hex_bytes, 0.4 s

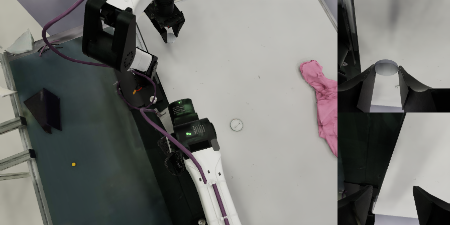R 69 682 18, 0 100 0, 81 0 59, 66. L 1 702 413, -4 100 -4, 84 6 54, 37. Camera 814, 0 98 21, 100 0 0

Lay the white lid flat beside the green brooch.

86C63A7D37E784275440565C9F87A7815824A28B31
